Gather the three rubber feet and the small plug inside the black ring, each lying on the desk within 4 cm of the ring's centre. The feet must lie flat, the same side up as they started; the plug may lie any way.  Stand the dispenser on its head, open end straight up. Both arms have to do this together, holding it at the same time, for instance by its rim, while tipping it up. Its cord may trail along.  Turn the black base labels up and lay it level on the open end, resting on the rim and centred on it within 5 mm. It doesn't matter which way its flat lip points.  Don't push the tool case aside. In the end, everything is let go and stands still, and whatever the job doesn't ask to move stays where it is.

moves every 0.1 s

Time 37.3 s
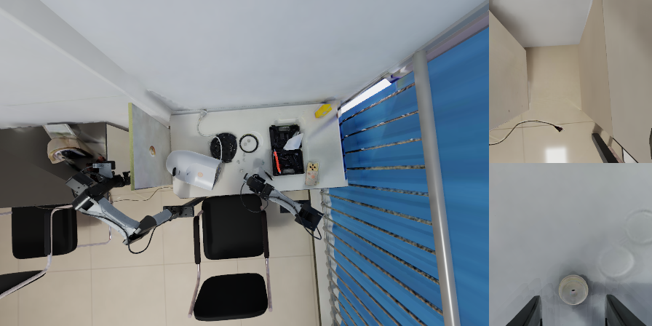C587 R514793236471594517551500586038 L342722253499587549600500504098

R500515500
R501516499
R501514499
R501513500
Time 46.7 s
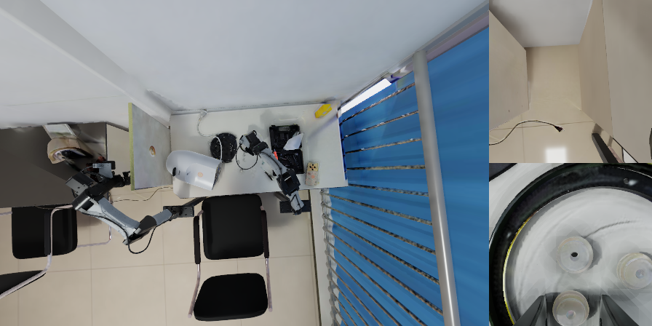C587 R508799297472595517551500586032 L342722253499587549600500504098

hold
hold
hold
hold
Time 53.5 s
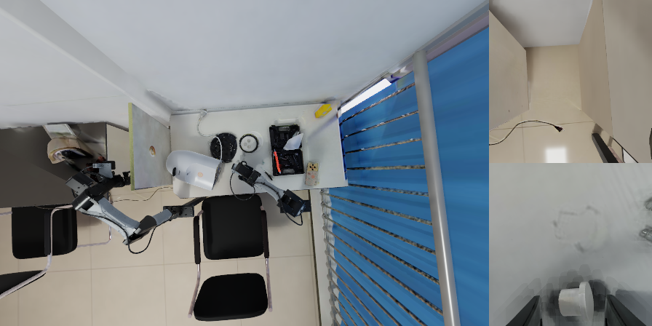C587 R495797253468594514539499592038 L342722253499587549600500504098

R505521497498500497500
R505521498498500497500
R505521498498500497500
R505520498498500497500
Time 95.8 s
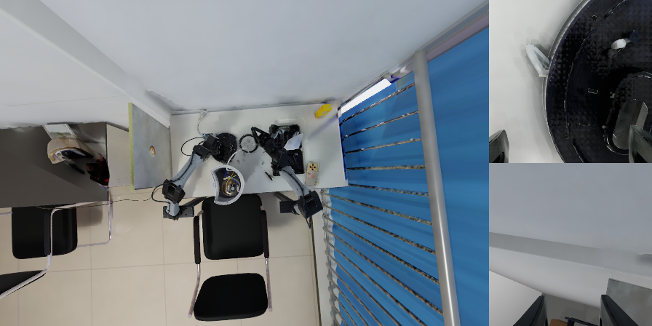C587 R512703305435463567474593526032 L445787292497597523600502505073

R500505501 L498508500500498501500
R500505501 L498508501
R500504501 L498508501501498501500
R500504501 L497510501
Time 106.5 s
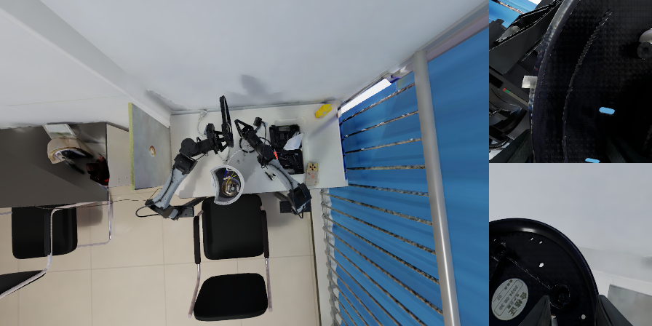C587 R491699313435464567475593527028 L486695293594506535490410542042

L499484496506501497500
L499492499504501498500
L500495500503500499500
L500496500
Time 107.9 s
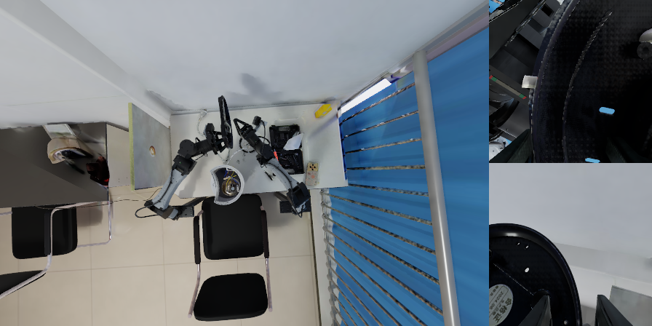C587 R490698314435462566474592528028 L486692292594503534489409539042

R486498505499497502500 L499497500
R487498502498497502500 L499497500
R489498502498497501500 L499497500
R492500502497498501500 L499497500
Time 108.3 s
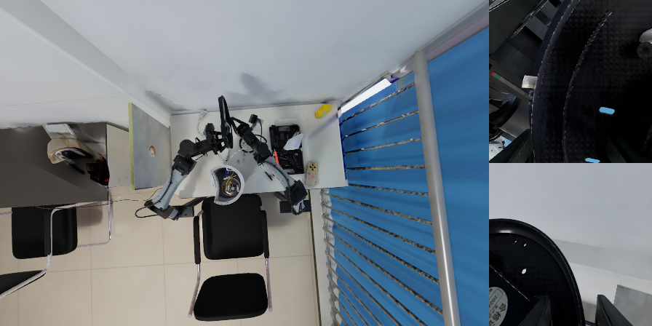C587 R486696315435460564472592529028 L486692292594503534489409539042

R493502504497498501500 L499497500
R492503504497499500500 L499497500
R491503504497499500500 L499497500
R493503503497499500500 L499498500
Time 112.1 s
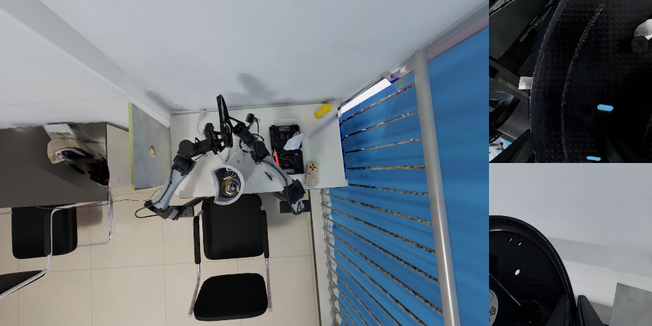C587 R482697316434462564472592526006 L486691292594502534488408537048

R502500502 L501500500500500500536
R502498500 L501502500499501500521
R502496499 L501503499
R502496499 L501503499
R502496499 L501503499
R502496499 L494503498
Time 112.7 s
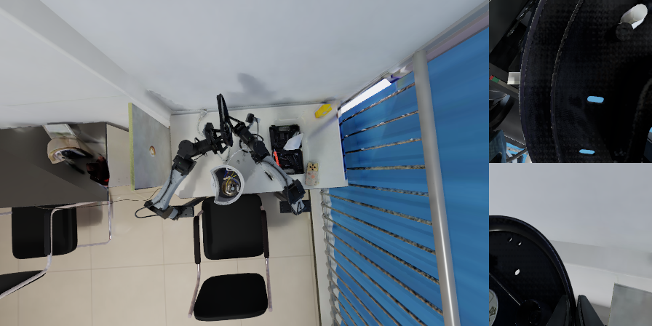C587 R482697317434463565472593524006 L486691292594501535488408536076

R502496499 L488504497
R502496499 L474505494
R502496499 L462504491497501500500
R502495498 L465501493
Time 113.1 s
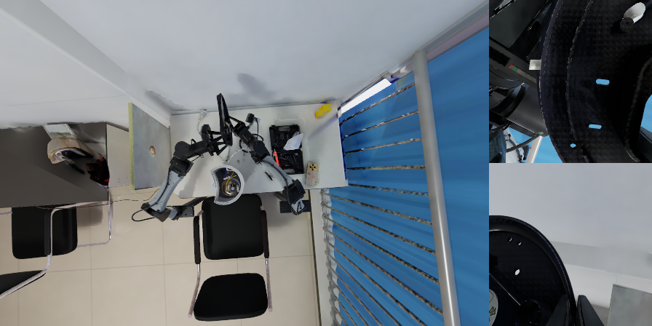C587 R482698317434464566473593524006 L479692290594501533488407536076

R501495498 L462499495
R501495498 L462504494497501500500
R501495498 L469510497495501501500
R504492496503500500495 L472509499495500501500
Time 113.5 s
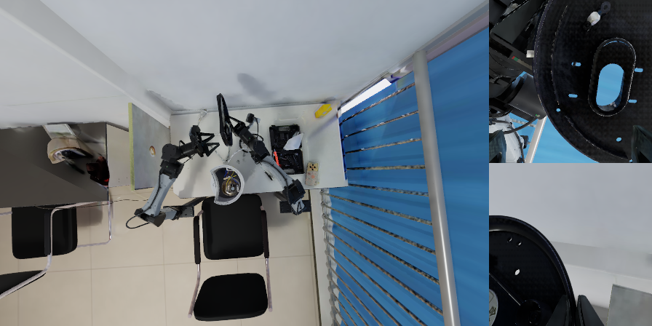C587 R482698317434464566473593524006 L469690289594499534487407534076

R507490494503500498495 L479508498495500501500
R504484487504502493495 L485510497494500501500
R500477478504503489495 L489508500495500501500
R497465466506504484495 L493508501495500501500
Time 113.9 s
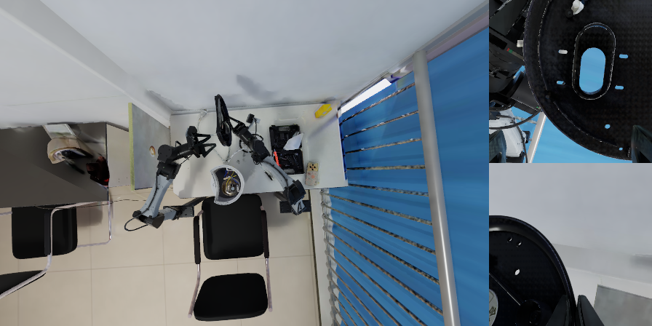C587 R482700317433471568483595524006 L466690288595499532487407533076

R496453456509505482495 L494509502494499501500
R497457461508503486495 L494509503494498501500
R498462461508503484495 L494509504494498501500
R500468463507504481495 L494509504494498501500
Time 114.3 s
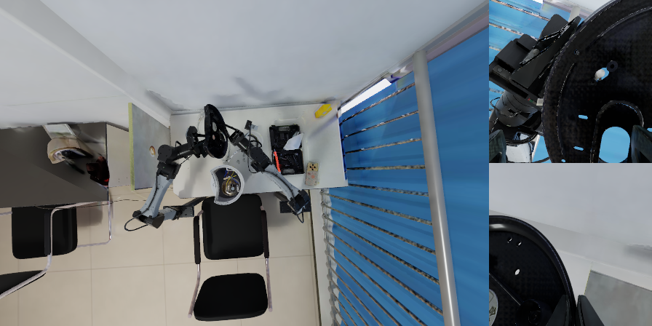C587 R478692305429479567500595530006 L466690287595499532488407533076

R502474470506504484495 L494509503494498501500
R505467464508503484495 L494509504494498501500
R506463457509501483495 L494509504494498501500
R508464462508500486495 L494509504494498501500
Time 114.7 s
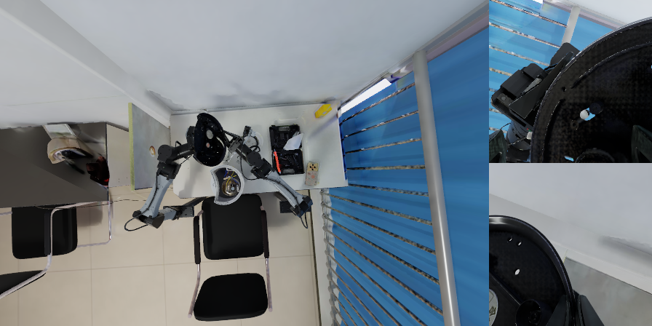C587 R477691297427492568521592533006 L466690287595499532487407533076

R511463458509499485495 L494509504494498501500
R513465455509498483495 L494509504494498501500
R512472463507499486495 L494509503494498501500
R512477460507497484495 L496508502495499501500
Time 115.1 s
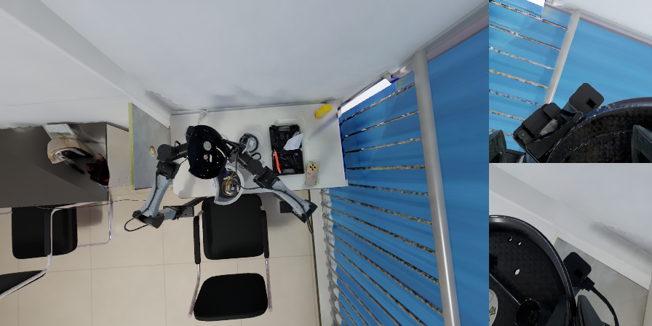C587 R477686286425501566536585539006 L465691288594500533487407534076

R514484459506497482495 L498505500495499501500
R515494459506496478495 L499504500496500501500
R516498458506495477495 L499504500496500501500
R517502461506495476495 L499503500497500501500
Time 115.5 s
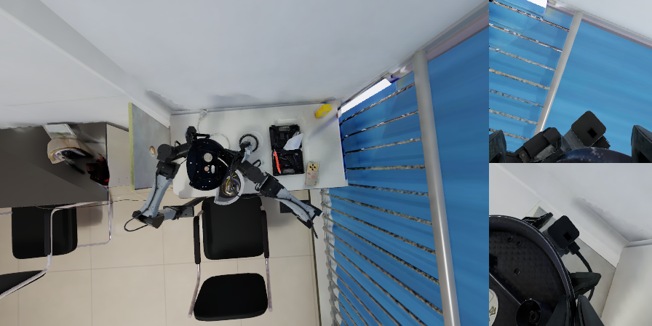C587 R479689275424517563553573544006 L464692288594501533488407536076

R518507464505495476495 L499502500
R518514467505494475495
R519518468504494475495
R521519470504494476495
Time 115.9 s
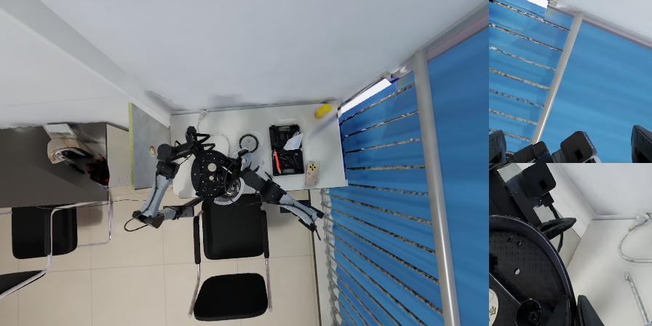C587 R482698267428538558568554549006 L464693288594501533488408536076

R522518470505493477495
R519505477504495486495
R518506481504495489495
R516508484503496491495 L500498500
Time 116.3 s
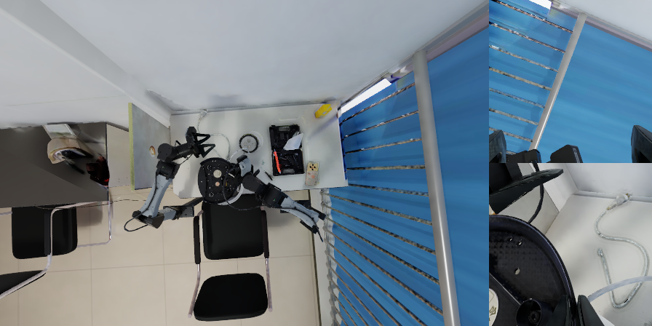C587 R486705261433550556574539554006 L464694288594502533489408538076

R514512485502496491495 L500497500
R509505487502497495495 L500496500
R508503489502498498495 L500496500
R508500490 L500496500
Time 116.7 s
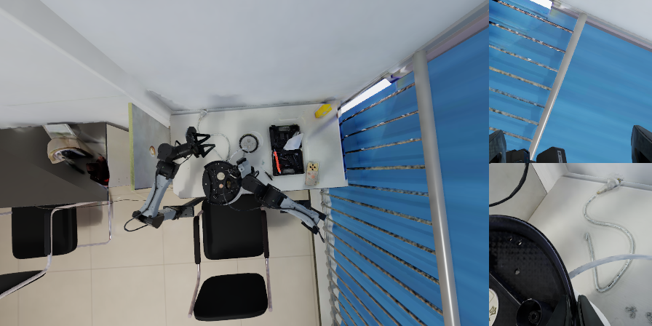C587 R488712259437556554576531557006 L464694288594503533489408538076

R508498491502499501495 L500496500
R505493493502499503495 L500496500
R502490494503499505495 L500496500
R503492494502499505495 L500496500
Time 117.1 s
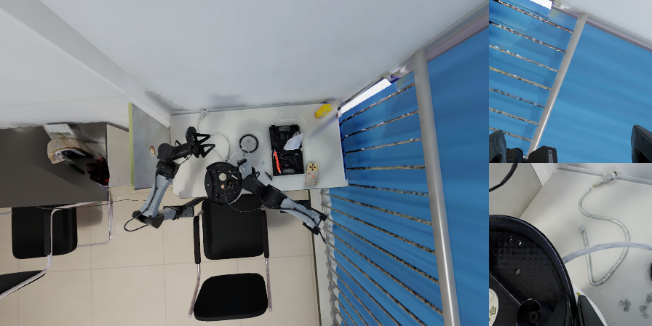C587 R489714258438557554577529557006 L464694288594503533489408539076

R503495494502499504495 L500496500
R503496494501499503495 L500497500
R503495494501499503495
R503495494
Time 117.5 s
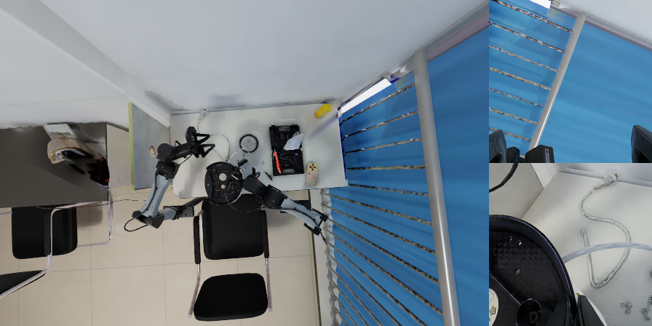C587 R489715258437556554576530557006 L464693288594502533489408538076

R503495494
R503494494
R503494494
R503494494
R503494494
R503494494
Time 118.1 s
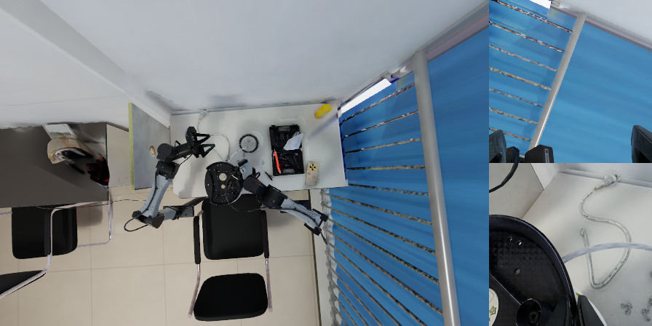C587 R489715258437556554576530558006 L464693288594502533489408538076

R502494494
R501495495
R500496497
R500497499
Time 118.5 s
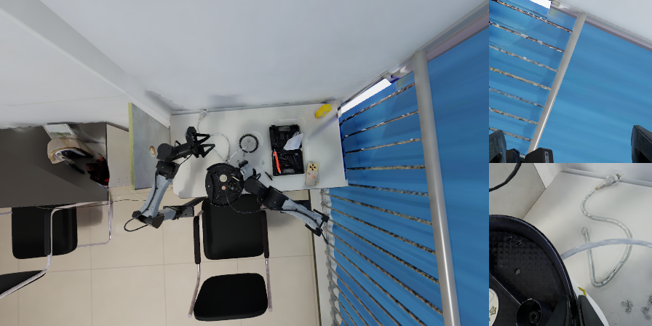C587 R490714256437556554576530558006 L464693288594502533489408538076

R500497499
R500496499
R500496499
R500496500
R500496499
R500496499
R500496500
R500495499
R500496499
R500495499
R500495500
R500495500
R500495499
R501498499
R503501498500499502495
R503502498500498503495
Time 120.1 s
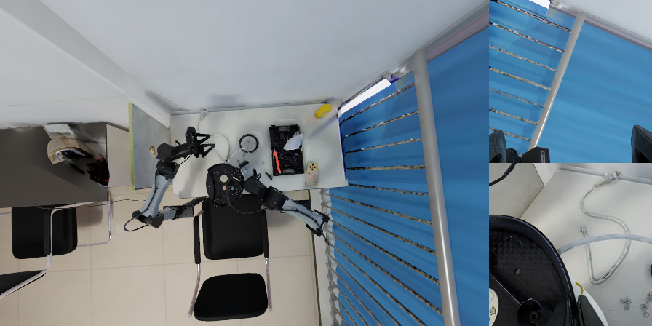C587 R491716256437556554576529558006 L464693288594502533489408538076

R501502499500498503495
R500503500500498503495
R498504500
R497504500
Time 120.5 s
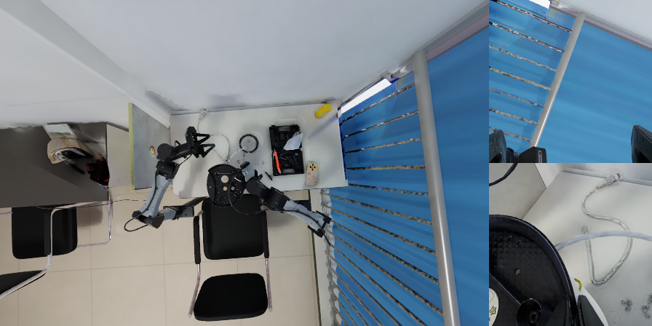C587 R491716255436554554575530559006 L464693288594502533489408538076

R497502500
R498502500
R498502500
R498502500
R498502500
R498502500
R498502500
R498502500
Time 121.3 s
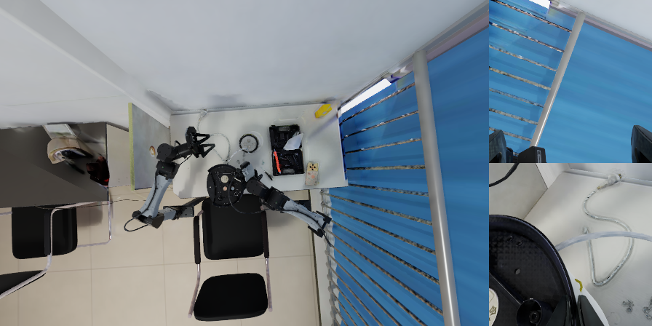C587 R491717255435554554574531559006 L464693288594502533489408538076

R498502500
hold
hold
hold
R499501499500500500521
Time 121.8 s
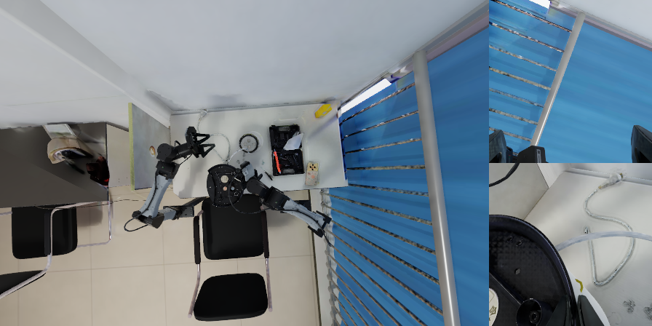C587 R491717255434554553574531560008 L464693288594502533489408538076

R499501499500500500521
R499501500500500500516
hold
R501501501
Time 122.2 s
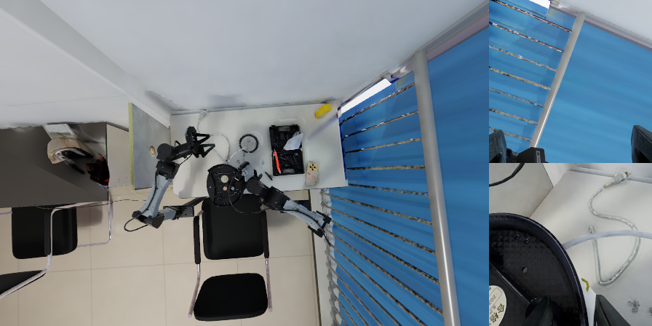C587 R490716255433553552572533561026 L464693288594502533489408538076

R502501502
R503497503
R504492504
R506484506
R508476508
R512474513500502498500
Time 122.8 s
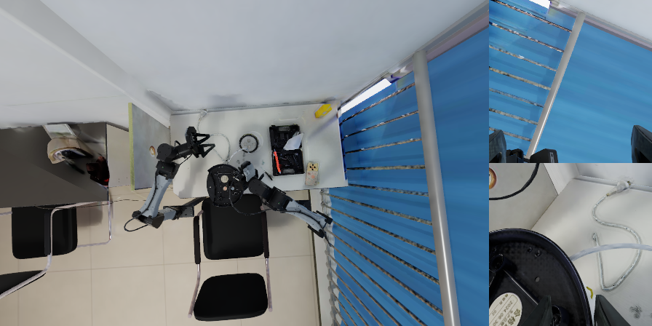C587 R491709255431550552571534561026 L464693288594502533489408538076

R514480516499502496500
R523495521498501493506
R531505524498499491506
R526511517498499492500
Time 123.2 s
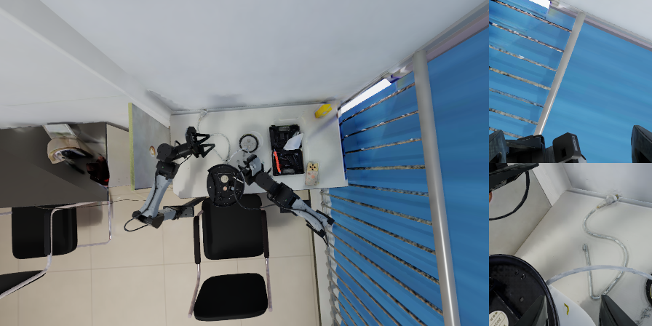C587 R498703263433550554573533560031 L464693288594502533489408538076

R524517516501496492500
R522521516503494494500
R525527519505492494500
R519516517505495496500
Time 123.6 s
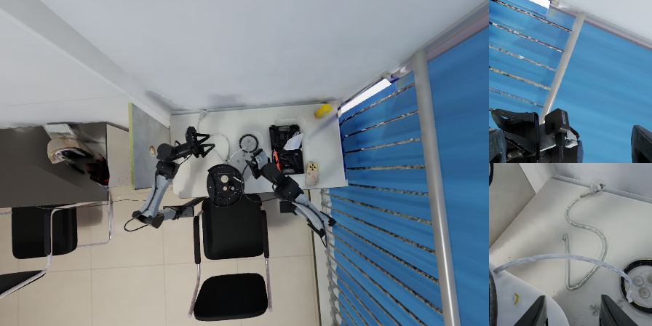C587 R507712270435555552573528562031 L464693288594502533489408538076

R514515514507493497500
R512517513509491498500
R516528515509491497500
R513520515508494498500
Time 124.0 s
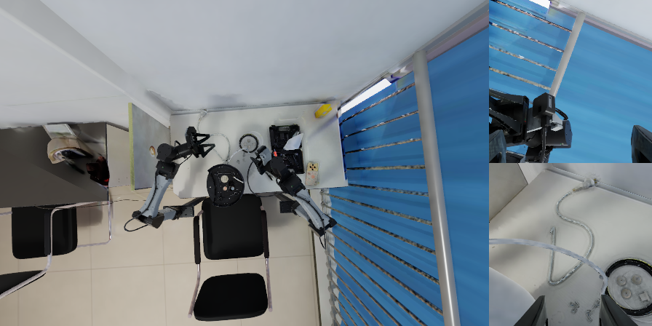C587 R513721274433555550570523568031 L464693288594502533489408538076

R510518514509492499500
R510517515511490499500
R515525517512490499500
R512519515510492499500
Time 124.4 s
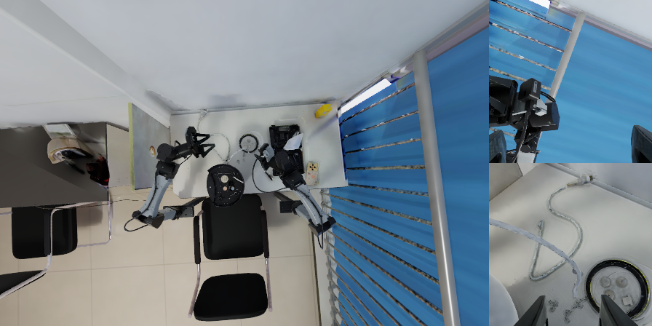C587 R518730279431553548565518574031 L464693288594502533489408538076

R510518514511491499500
R509517516513489500500
R514527520513488499500
R511524516509490498500
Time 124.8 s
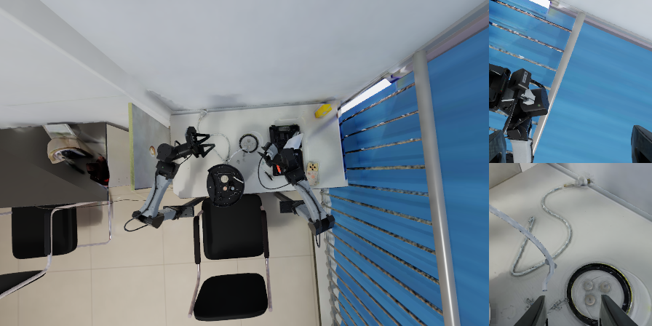C587 R523737283427549547558510581031 L464693288594502533489408538076

R509525518510489499500
R510527519511487499500
R515534522512486499500
R511528516509489499500
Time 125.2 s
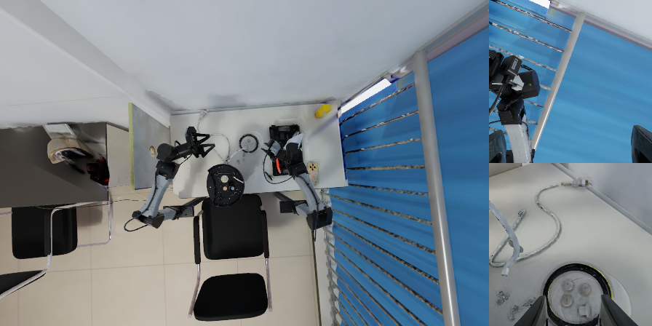C587 R528745290422545545550501586031 L464693288594502533489408538076

R510527514509488500500
R511525515511487501500
R515532520512486501500
R514529515508490500500
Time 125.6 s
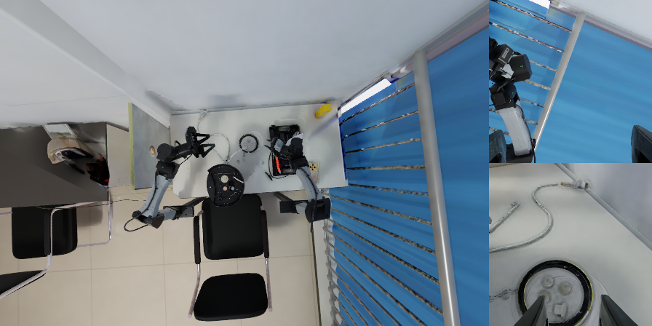C587 R533752296418539541542492591031 L464693288594502533489408538076

R508531513504491498500
R503531514502492497500
R504539520501493496500
R504531517500496497500
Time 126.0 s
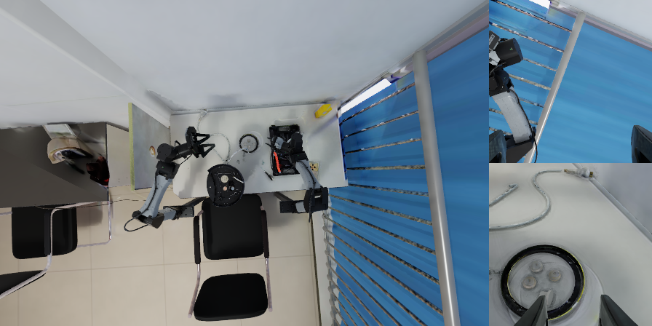C587 R535762300416541536535488593031 L464693288594502533489408538076

R499530517495499494500
R490530518491501491500
R488530518488502490500
R484540510482505486500
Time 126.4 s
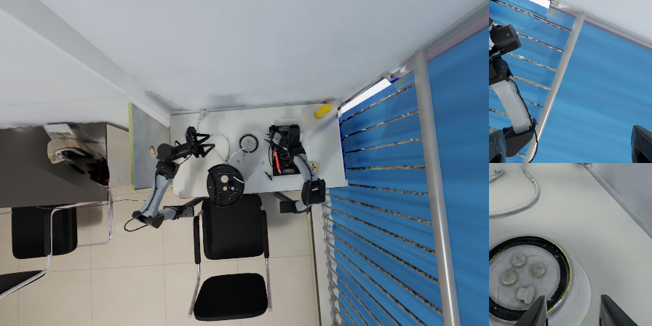C587 R533767307418545535534488593031 L464693288594502533489408538076

R481545503478507482500
R479544499476509479500
R480544496475511477500
R485544490475513474500
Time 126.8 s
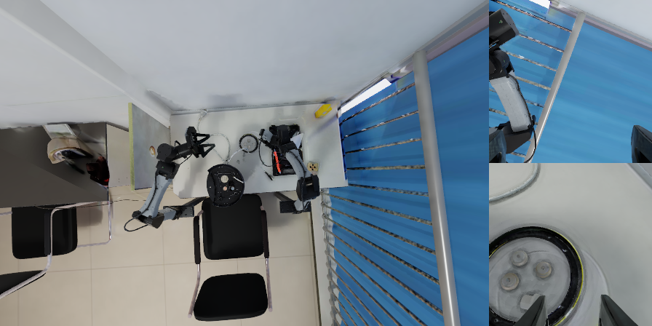C587 R523774309428562531536495593031 L464693288594502533489408538076

R490545487476514473500
R494545482477514471500
R498544481479513472500
R504538482483511476500
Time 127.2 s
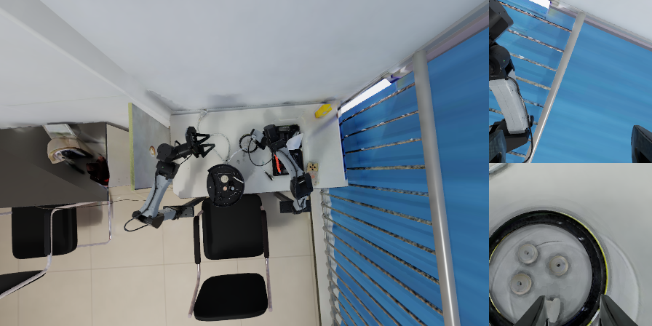C587 R516781306445580526542500591031 L464693288594502533489408538076

R508535483486510479500
R511532485488509482500
R509528488490508484500
R506525489491506486500
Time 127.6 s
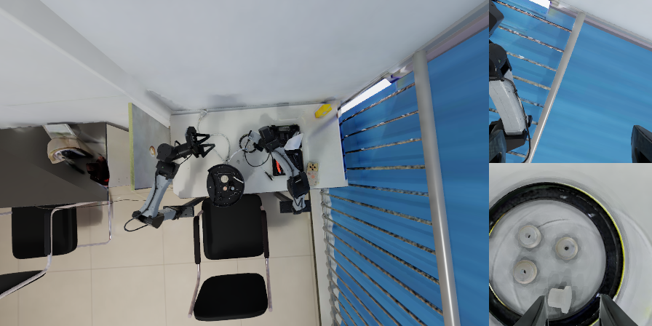C587 R517786303457587523547500588031 L464693288594502533489408538076

R505523490492505488500
R506523491493504490500
R507524491493504490500
R506524491493504491500
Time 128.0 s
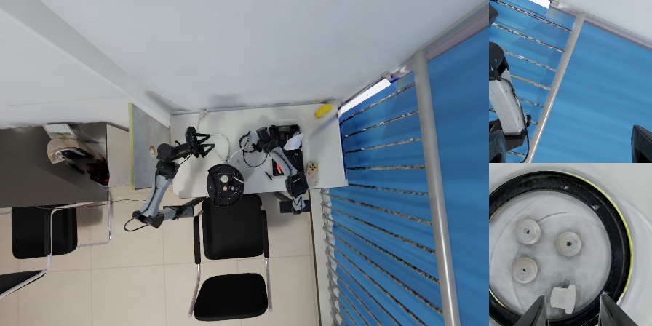C587 R516789303462590523549499587031 L464693288594502533489408538076

R506522491493503492500
R505518492494503493500
R505515493494503494500
R505514493495502494500
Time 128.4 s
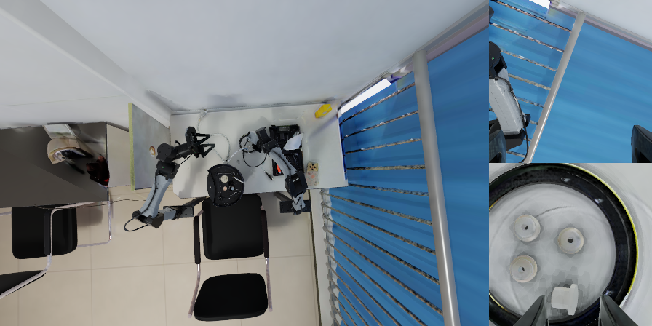C587 R517790302463590522549499587031 L464693288594502533489408538076

R505514493495502494500
R505514493495502494500
R505514493495502494500
R504514493494502495500
R504514493494502495500
R504514493494502495500
R504514492494502495500
R504514492494502495500
R504512493495502495500
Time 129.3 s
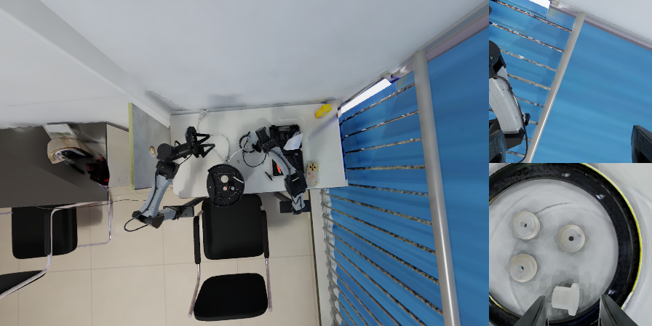C587 R517791302464591521550499587031 L464693288594502533489408538076

R504509494496501495500
R504508495497501496500
R504509495497501496500
R504509495497501496500
R504509495497501496500
R504509495497501496500
R504509495497501496500
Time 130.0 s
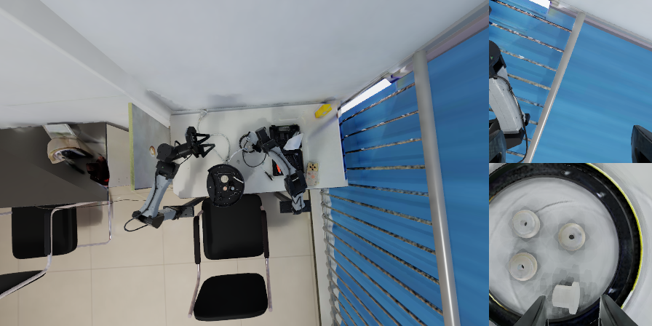C587 R517791302465591521550499587031 L464693288594502533489408538076

R503509495497501496500
R503508495497501497500
R502506496497501498500
R502503498
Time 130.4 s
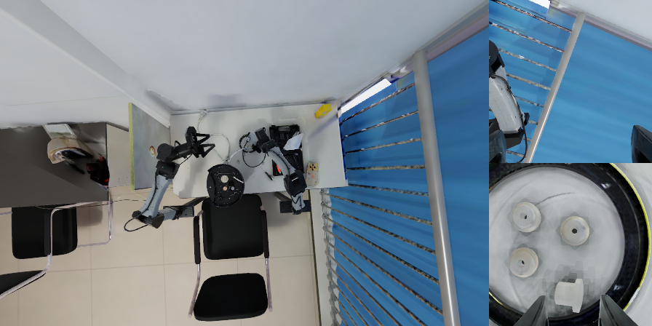C587 R517793301467592520550500586031 L464693288594502533489408538076

R502503498
R501503498
R501503499
R501505498499503499496
R500508498499506499500
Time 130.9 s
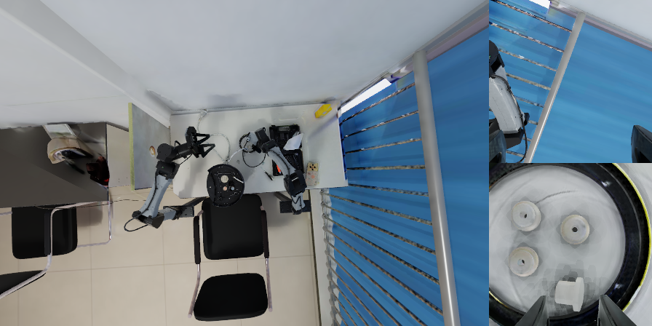C587 R517793301467592520551500586029 L464693288594502533489408538076

R500511497499508499500
R500512496499507499500
R501512497499505499500
R502511499500503499500
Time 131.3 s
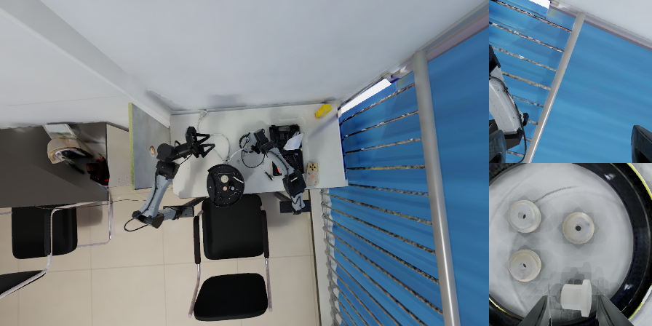C587 R517795300469593521556500583028 L464693288594502533489408538076

R502511500
R502513499
R502513499
R502512498
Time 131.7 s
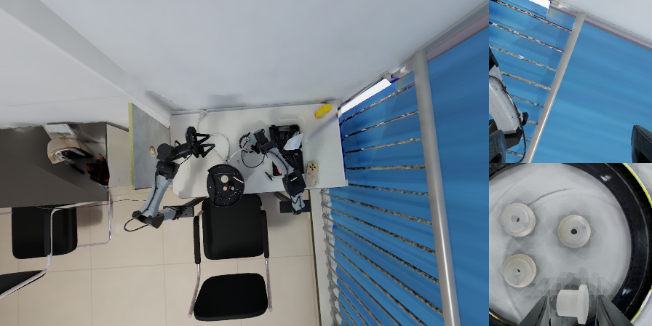C587 R517796301469593522556500583028 L464693288594502533489408538076

R502511497
R502510497
R502509497
R502509497499501499472
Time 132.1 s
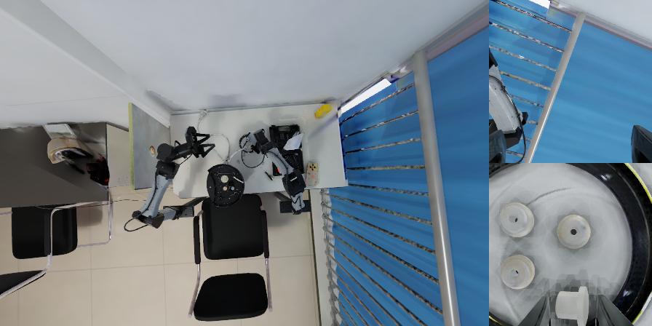C587 R517797301469592522556499583022 L464693288594502533489408538076

R502509497498501499472
R502509497498501499485
R502508497498501499485
R502508497498501499485
R502508497
R503508497
R502508497
R502508497
R502508497
R502508497
R502508497
R502508497
R502508497
R502508497
R501502498
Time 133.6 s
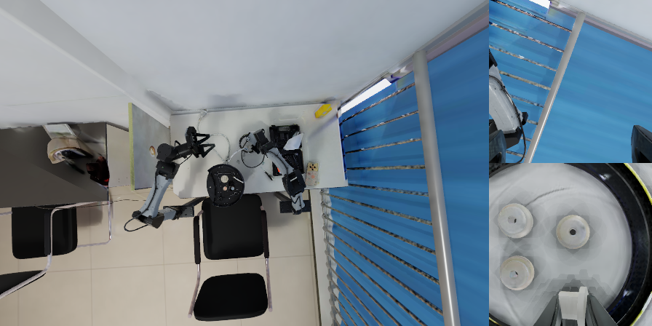C587 R517797301469592522557500582016 L464693288594502533489408538076

R500497500
R497496501
R493495502
R494495502
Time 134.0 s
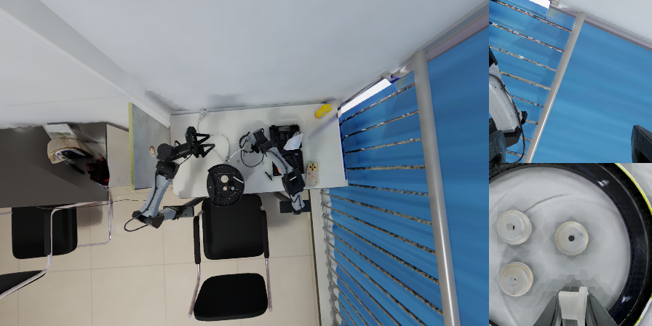C587 R516797302469593521557500582016 L464693288594502533489408538076

R493496501
R493497501
R492498501
R493500501
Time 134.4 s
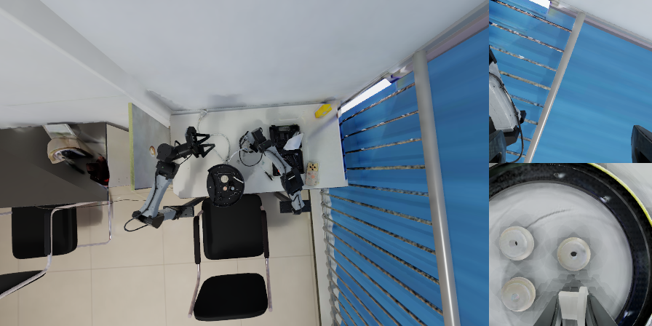C587 R514797303469593522557500582016 L464693288594502533489408538076

R495502500
R497503499
R498503498
R499503497
R499503498
R499503498
R499503497
R499503498499499499514
